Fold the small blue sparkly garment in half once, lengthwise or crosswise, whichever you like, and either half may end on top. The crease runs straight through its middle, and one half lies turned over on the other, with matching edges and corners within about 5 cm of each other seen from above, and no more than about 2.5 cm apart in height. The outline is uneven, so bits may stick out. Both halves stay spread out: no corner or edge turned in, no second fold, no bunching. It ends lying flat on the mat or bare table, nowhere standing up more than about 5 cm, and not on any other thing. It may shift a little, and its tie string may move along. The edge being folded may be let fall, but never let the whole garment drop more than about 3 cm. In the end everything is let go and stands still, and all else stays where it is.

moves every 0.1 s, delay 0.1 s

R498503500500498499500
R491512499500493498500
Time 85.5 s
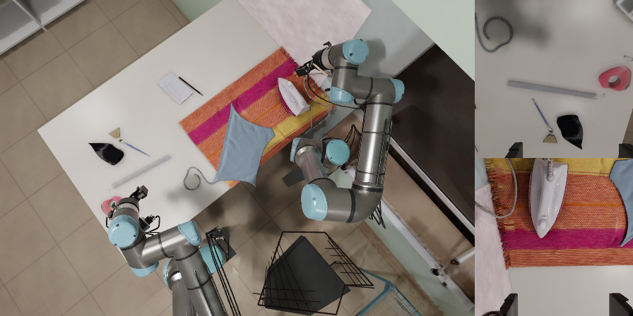C580 R570766398471589535421499438088 L399765264470589535423499436087

R480525497500484495500
R467543493499474492500
R452561486499464489500
R439578476499454486500
R428594463500444484500
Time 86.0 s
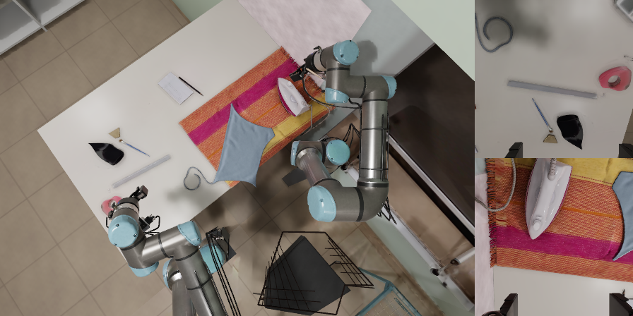C580 R560777396470592527438503421088 L399765264470589535423499436087

R442576467500455487500
R439585453501449486500
R438594438501444485500
R451576447501454488500
R450587430502447487500
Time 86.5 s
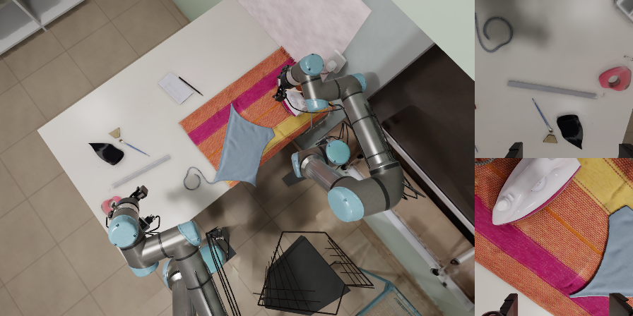C580 R541803383474596512490510401088 L399765264470589535423499436087

R454594414502441486500
R465576428502452489500
R470583413502446488500
R480586403503443487500
R487568421502454490500
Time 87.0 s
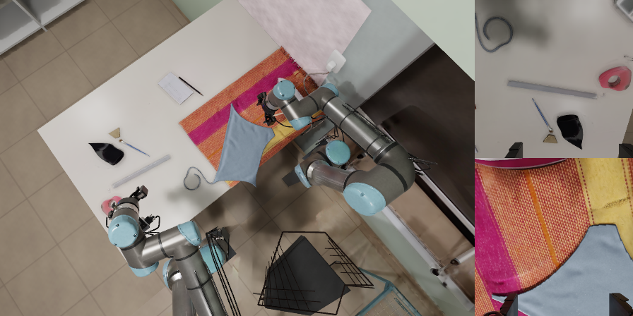C580 R530826362482598503539510408088 L399765264470589535423499436087

R496571413503451489500
R505570412503450489500
R513569410503448489500
R519564414503451490500
R521554427503457491500
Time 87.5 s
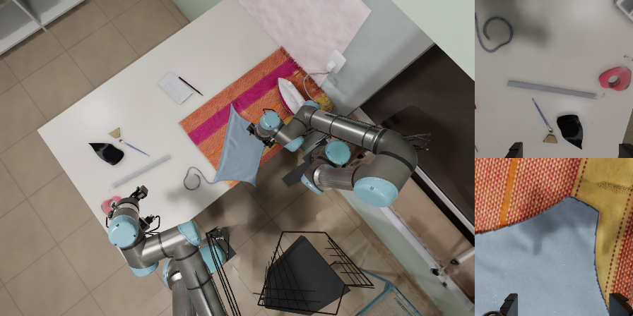C580 R529850333494600499584504446088 L399765264470589535423499436087

R519540446502468494500
R514526465502479496500
R509515480501488497500
R505508490501494499500
R503504496500497499500
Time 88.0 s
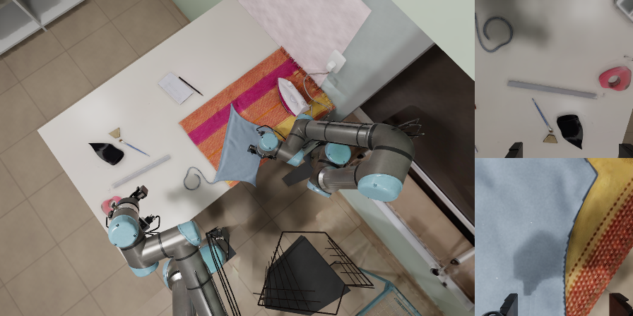C580 R533859320500600500595500470088 L399765264470589535423499436087

R501502498
hold
hold
hold
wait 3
R500500501500500500460
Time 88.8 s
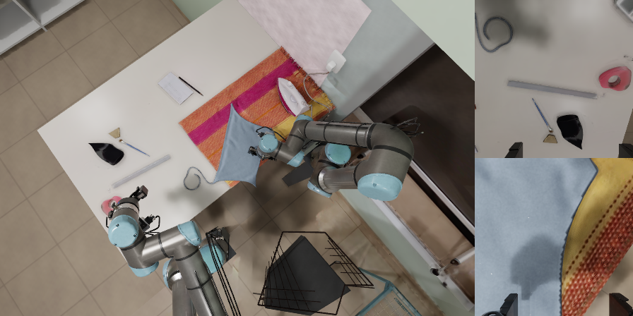C580 R534860319500600500596500471088 L399765264470589535423499436087

R499501501500500500460
R499501501500500500460
R499502501
R499503501500500500460
R499502500500500500468
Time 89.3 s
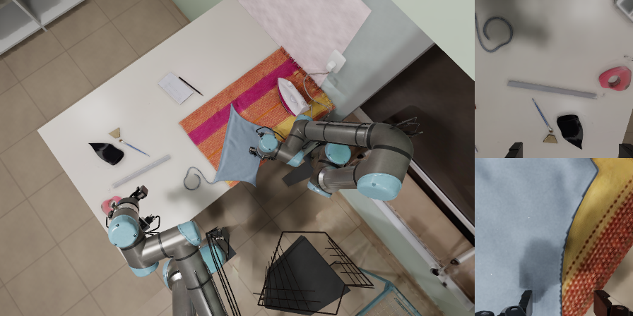C580 R533860319500600500596499471049 L399765264470589535423499436087

R499503500500500500482
R499503500500500500483
R500503500500500500491
R500503500
R500503500
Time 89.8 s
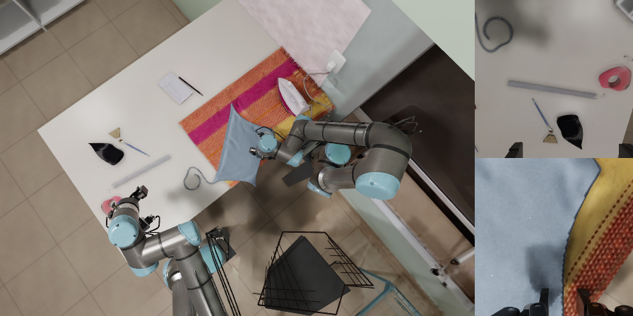C580 R533861319500600500596499471030 L399765264470589535423499436087

R500503500
R501503500
R501504500
R501504500
R501504500
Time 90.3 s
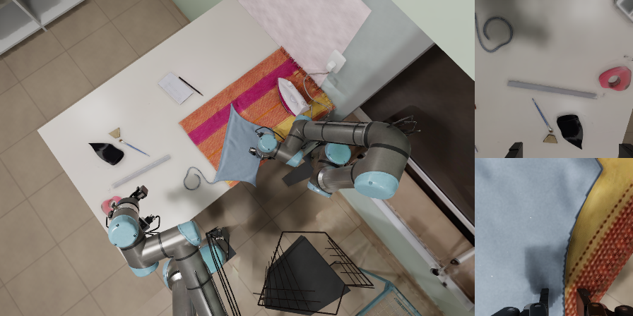C580 R533862320500600500596500471030 L399765264470589535423499436087

R501504500
R501504499
R500500500
hold
hold
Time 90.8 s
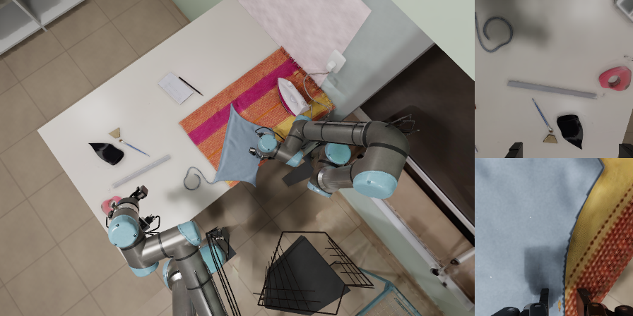C580 R533862320500600500596500471030 L399765264470589535423499436087

hold
R500498500
R500497500
R500497500500500500470
R500497500500500500470
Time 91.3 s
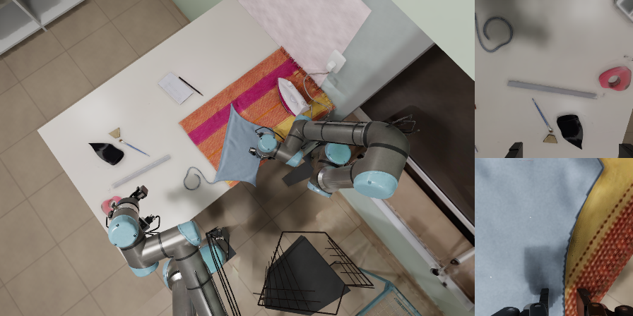C580 R533862320501600499596499471030 L399765264470589535423499436087

R500498500500500500470
hold
R499499500500500500481
R499500500500500500492
R499500500500500501492
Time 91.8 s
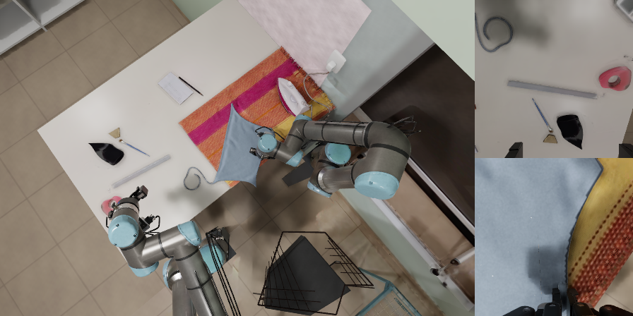C580 R533861320501600499596499471009 L399765264470589535423499436087

R500500500500500500492
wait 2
R500495500500500498492
R500488500499500496492
R497477501498500493492
R494468502497500490492
R488460504497500486492
R483454505496500484492
R477453506496500482492
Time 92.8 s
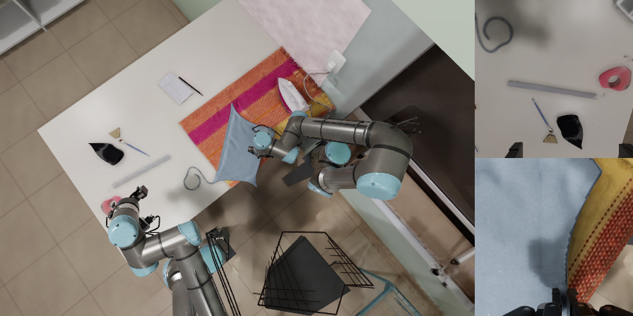C580 R531853320510599497595489471009 L399765264470589535423499436087

R471454508495500481492
R467459509495500481492
R463464510495500482492
R466473509496500484492
R469481508497500487492
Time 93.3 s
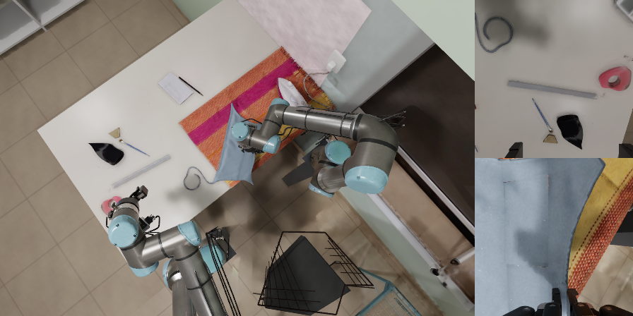C580 R522840323529595492591470472009 L399765264470589535423499436087

R473487507497500489492
R475490507498500490492
R482493505498500493492
R482496505498500493492
R482497505498500493492
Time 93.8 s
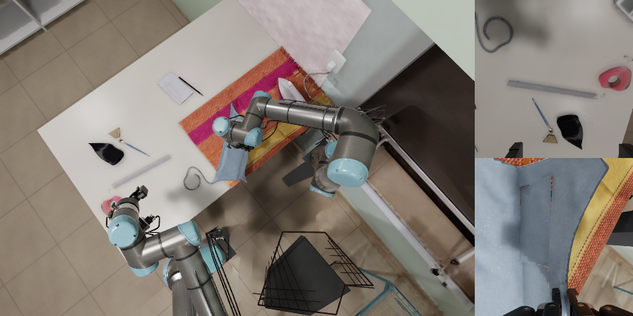C580 R514837325538592489588460473009 L399765264470589535423499436087

R480498505498500492492
R478499506498500492492
R482499505499500493492
R482501505499500493492
R482503505499500493492
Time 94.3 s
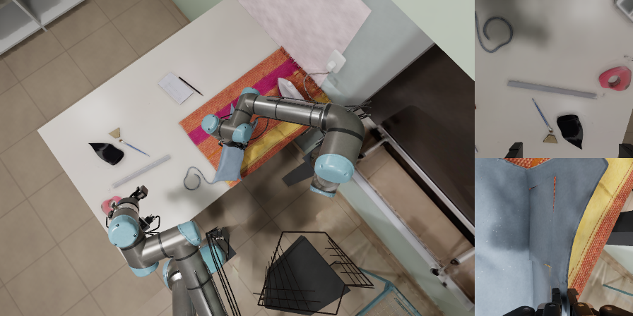C580 R508836326545588487584453474009 L399765264470589535423499436087

R480504505498500493492
R479505506498500492492
R483504505498500494492
R483506505498500494492
R483507505498499493492
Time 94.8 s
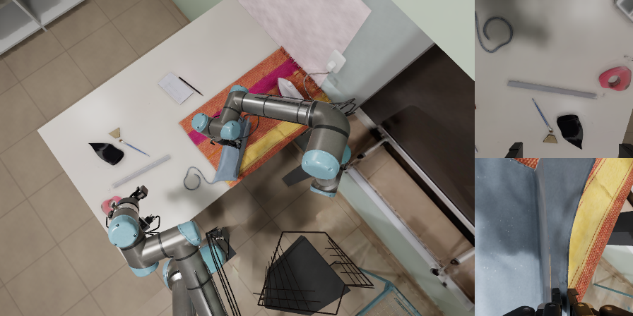C580 R503837328551585486581447475009 L399765264470589535423499436087

R482509505498499493492
R480510505498500492492
R484509504499500493492
R484510504499500493492
R485512504499500493492
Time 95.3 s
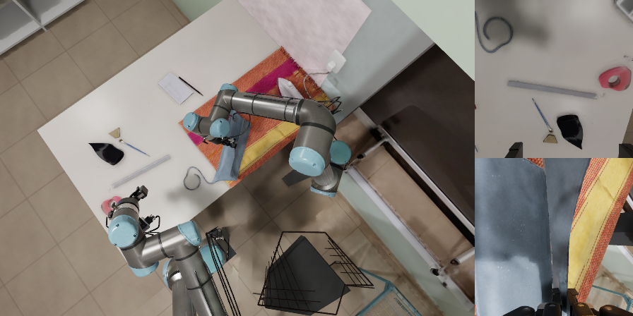C580 R497840329557581484577441476009 L399765264470589535423499436087

R484513504498500493492
R484515505498500492492
R486513504498500494492
R487514504498500494492
R488514503499500494492
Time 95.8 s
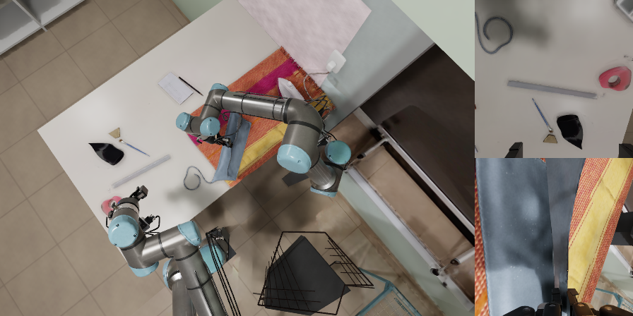C580 R493844330562576483573435477009 L399765264470589535423499436087

R489515503499500494492
R490515503499500494492
R491513503499500494492
R492513502499500494492
R493512502499499495492
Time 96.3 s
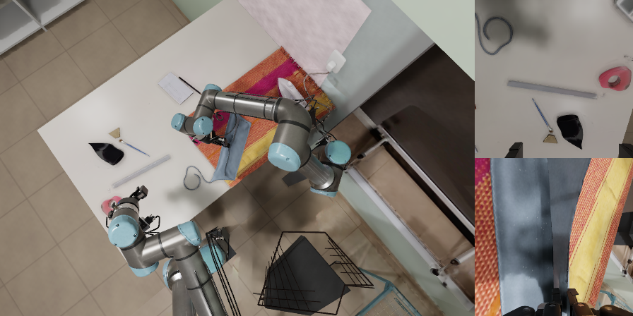C580 R490848331567572482569431478009 L399765264470589535423499436087

R494512502499499495492
R495511502499499496492
R495510501499500496492
R496509501499500497492
R496508501499500497492
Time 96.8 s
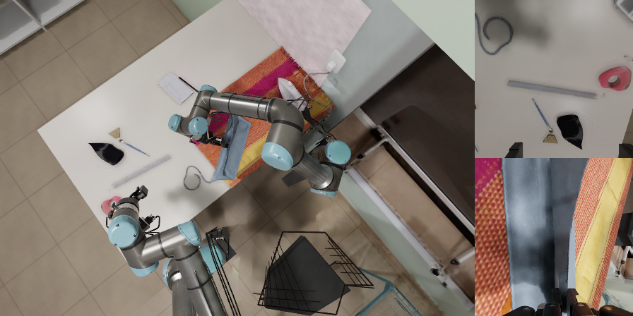C580 R488851332570569481566428479009 L399765264470589535423499436087

R497507501
R497507501
R498507500499500498492
R498506500
R499506500499500498492
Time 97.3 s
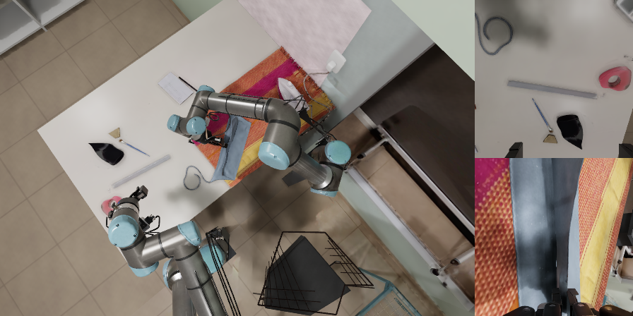C580 R487853332571567481564426480009 L399765264470589535423499436087

R499505500
R499505500500500498492
R499505500
R499505500500500498492
R499505500
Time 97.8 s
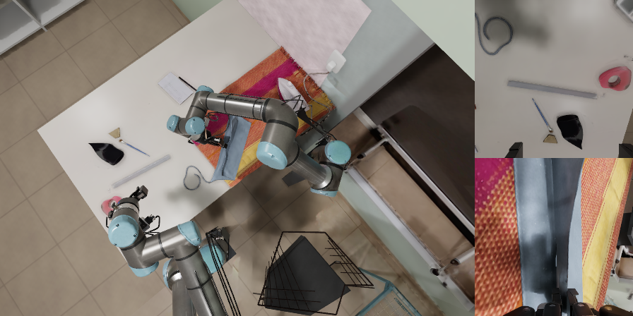C580 R487854332572566480563425480009 L399765264470589535423499436087

R499505501499500498492
R499505501
R499505501
R499504501499500498492
R499504501
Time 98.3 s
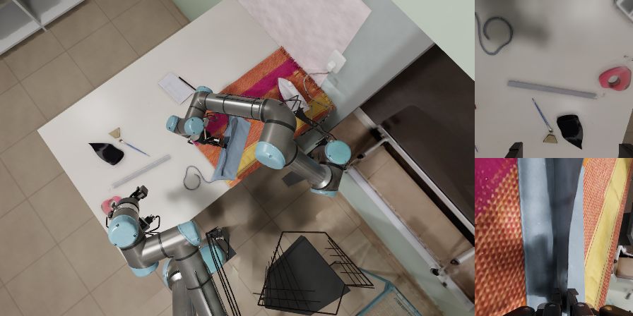C580 R487855332573565480562424480009 L399765264470589535423499436087

R499503500
R499502500
hold
hold
hold
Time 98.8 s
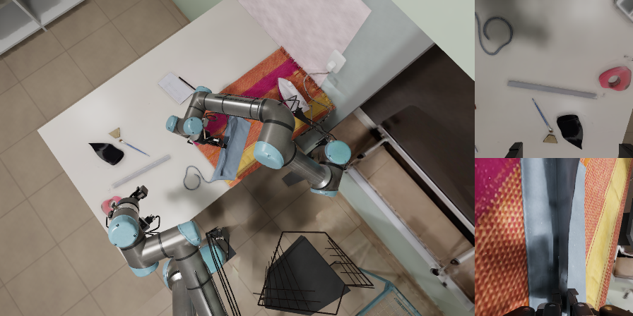C580 R486856332574564480561423481009 L399765264470589535423499436087

hold
hold
R500500500500500500518
R499499500500500500518
R498496501500500500518
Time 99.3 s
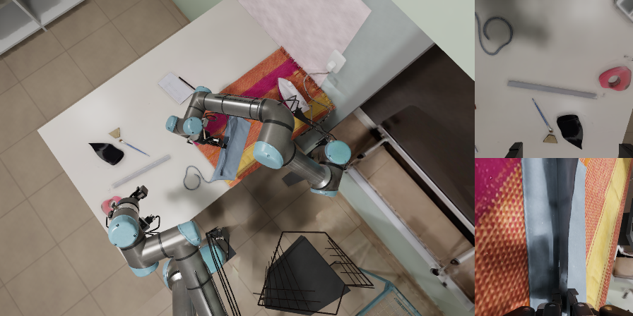C580 R486856332574564479561423481009 L399765264470589535423499436087

R496492501500500500518
R492480502502500506529
R489468503504500511517
R487448503506500519540
R487432503507500525540
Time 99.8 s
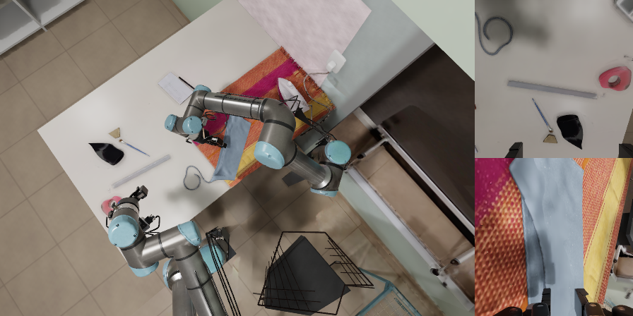C580 R484851333571568481565427479037 L399765264470589535423499436087

R490419502508500528540
R492410501508499531540
R496429501507500524533
R499428500507500524521
R501427500507500525514
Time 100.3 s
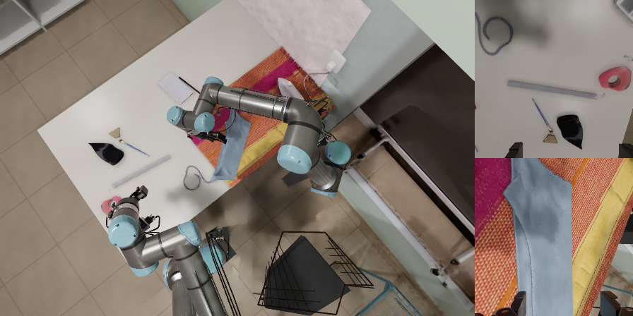C580 R481828333549586487582449475082 L399765264470589535423499436087

R502443500505500520506
R502458500504500514500
R502475500502500509500
R502487500501500504500
R501494500
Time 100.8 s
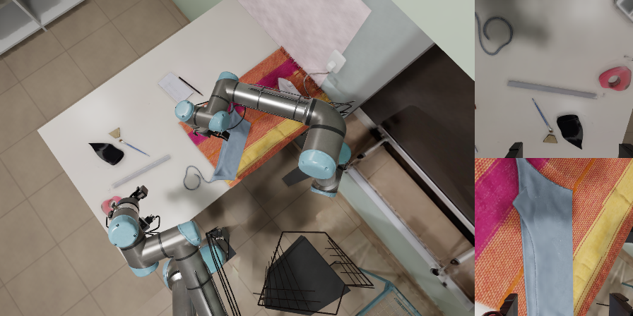C580 R481815333534593491589464473088 L399765264470589535423499436087

R501497500
hold
hold
hold
hold
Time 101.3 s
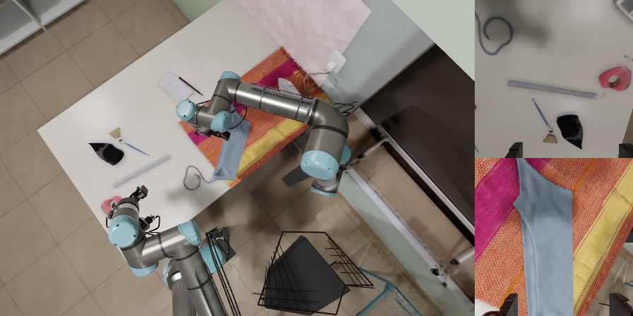C580 R482814333534594491590465473088 L399765264470589535423499436087

hold
hold
hold
hold
hold
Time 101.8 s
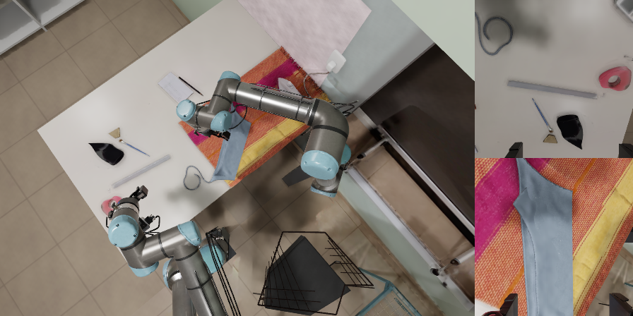C580 R482814333534594491590465473088 L399765264470589535423499436087

hold
hold
hold
hold
hold
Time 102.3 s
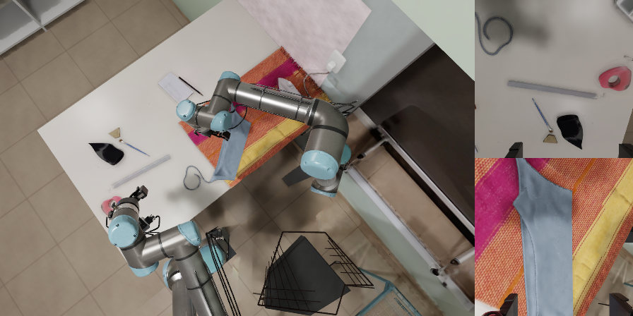C580 R482814333534594491590465473088 L399765264470589535423499436087

done
